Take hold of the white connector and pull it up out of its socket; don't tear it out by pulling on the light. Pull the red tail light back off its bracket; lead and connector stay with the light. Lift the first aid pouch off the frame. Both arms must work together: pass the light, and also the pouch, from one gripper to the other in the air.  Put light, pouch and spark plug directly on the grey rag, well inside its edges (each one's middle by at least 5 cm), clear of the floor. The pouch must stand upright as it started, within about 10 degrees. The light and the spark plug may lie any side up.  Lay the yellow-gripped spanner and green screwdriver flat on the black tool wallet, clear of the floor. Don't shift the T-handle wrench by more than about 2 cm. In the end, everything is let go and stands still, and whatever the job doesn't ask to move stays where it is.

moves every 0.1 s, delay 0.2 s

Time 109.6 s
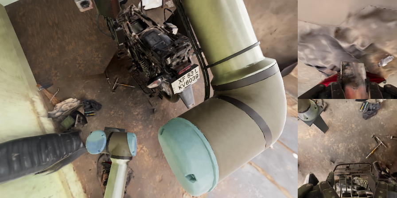C570 R460581344489599494449499586065 L409786124451568555430507429039

L500507500
L500513500
L500517500
L500517500
L500513500
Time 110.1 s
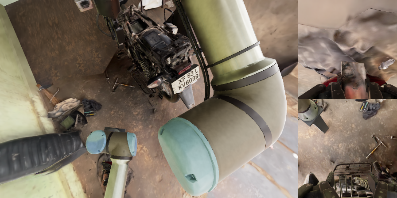C570 R460581344489599494449499586065 L409789124451568555430507429039

L500509500
L500504500500500500528
L500503500500500500528
L500501499500500500528
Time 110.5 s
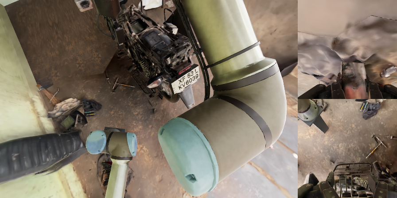C570 R460581344489599494449499586065 L409793125451568555430507429039

L500500499500500500521
L500500500500500500507
hold
hold
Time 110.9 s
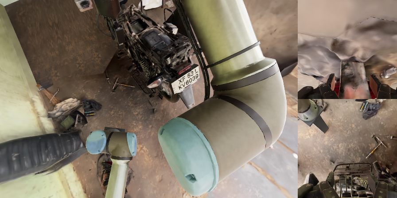C570 R460581344490599494449499586065 L409793124451568555430507429066

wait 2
L503496496
L506491493
L513480484
L517473479
L518460477
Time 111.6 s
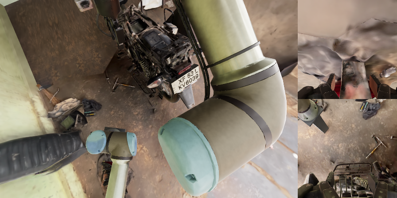C570 R460581344490599494449499586065 L411791123451567555430507429066

L516452480
L512449484
L509454488
L505466493
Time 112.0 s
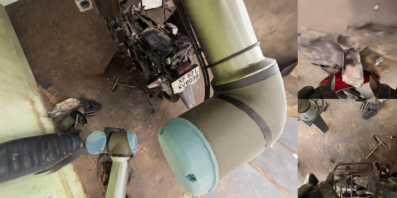C570 R460581344490599494449499586065 L417777116451567555430507429066

L504475494
L502488497
L501494498
hold
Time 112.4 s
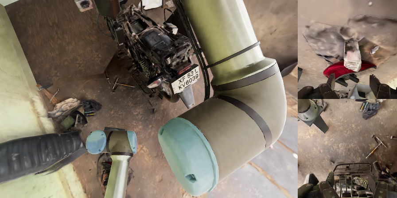C570 R460581344490599494449499586065 L419765114451567555430507429066

hold
L500498498
L500499499
hold
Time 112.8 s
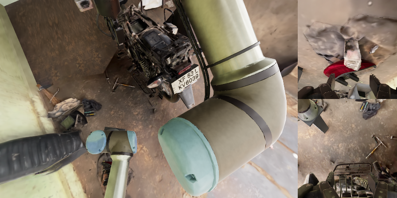C570 R460581344490599495449499586065 L419765114451568555430507429066

hold
hold
hold
hold
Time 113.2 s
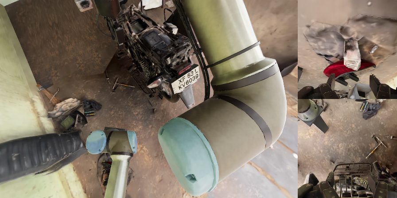C570 R460581344490599495449499586065 L419765113451568555430507429066

hold
hold
hold
hold
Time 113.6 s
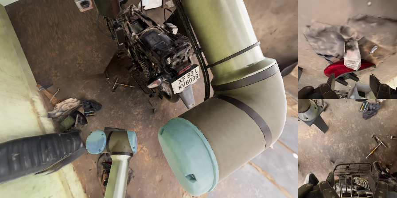C570 R460581344490599495449499586065 L419765114451568555430507429066

done
